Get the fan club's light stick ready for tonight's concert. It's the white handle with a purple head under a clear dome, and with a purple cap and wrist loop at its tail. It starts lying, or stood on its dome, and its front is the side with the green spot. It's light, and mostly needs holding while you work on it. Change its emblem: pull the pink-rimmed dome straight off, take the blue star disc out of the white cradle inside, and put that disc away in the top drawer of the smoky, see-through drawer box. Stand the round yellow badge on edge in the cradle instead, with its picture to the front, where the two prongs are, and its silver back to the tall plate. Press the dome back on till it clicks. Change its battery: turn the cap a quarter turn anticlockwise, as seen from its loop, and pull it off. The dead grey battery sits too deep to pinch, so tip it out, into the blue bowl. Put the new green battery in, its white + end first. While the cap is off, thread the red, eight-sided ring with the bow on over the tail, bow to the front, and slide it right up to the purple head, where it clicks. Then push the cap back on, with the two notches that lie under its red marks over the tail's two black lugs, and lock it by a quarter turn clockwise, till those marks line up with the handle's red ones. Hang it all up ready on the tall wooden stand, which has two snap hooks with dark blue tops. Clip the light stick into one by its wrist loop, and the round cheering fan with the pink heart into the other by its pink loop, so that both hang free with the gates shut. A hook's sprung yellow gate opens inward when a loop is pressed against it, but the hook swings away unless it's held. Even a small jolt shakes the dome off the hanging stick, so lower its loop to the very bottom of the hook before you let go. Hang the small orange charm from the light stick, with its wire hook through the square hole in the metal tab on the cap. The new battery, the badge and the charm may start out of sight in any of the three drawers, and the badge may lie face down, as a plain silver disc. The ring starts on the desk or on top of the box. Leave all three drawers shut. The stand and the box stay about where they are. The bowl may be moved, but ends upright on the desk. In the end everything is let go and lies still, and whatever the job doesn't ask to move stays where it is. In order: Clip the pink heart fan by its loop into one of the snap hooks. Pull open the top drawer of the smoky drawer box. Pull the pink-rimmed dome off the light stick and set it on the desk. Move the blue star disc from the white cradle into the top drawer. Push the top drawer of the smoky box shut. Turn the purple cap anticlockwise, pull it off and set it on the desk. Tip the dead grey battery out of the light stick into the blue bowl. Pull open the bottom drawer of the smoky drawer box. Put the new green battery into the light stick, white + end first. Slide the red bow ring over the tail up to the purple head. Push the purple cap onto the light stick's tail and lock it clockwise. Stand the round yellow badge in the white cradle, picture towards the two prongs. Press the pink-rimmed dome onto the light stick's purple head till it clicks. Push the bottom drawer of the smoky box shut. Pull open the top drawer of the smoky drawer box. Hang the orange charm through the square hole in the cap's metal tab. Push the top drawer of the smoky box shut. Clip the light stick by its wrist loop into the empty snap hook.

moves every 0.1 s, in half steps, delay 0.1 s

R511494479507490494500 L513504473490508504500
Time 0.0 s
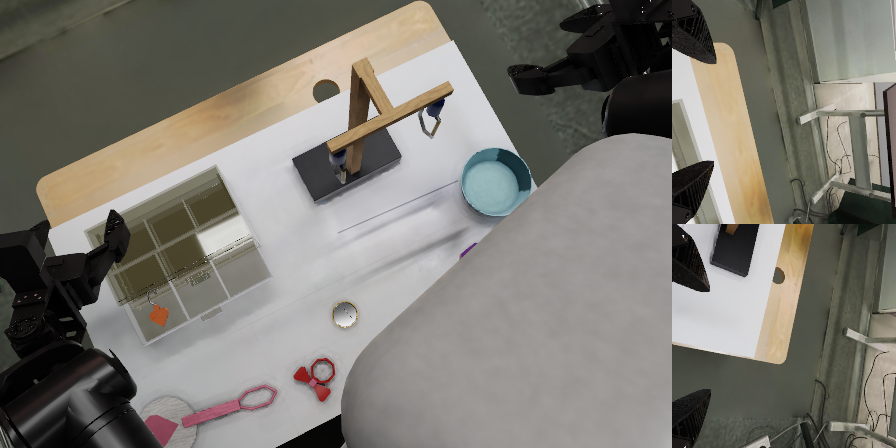C580 R564689348465582544577498564093e599649243 L403718301489559580599500514092e467651189

R524486458515480491500 L527510446482516508500
R528490453513482490500 L527510444482516508500
R531492452511484489500e561466432 L530510443479516509500e467480432
R528486449513478488500e572454426 L534508438478518511500e459474427
R532488453512480487500 L531510441480518511500
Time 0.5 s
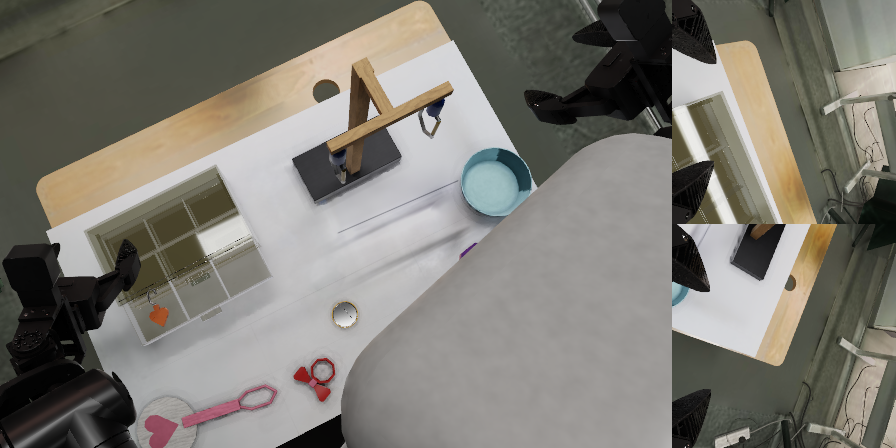C580 R570685337463579548561482577093e610641227 L409720286494573569600509499092e463648178

R531492450512482487500 L534512443479516509500
R532488448516480487500e554434423 L534512438477518508500
R531492452511482489500e559430436 L531508446482518508500
R529492451510482487500 L532510444482516508500
R524486453516478487500 L535512436477518508500
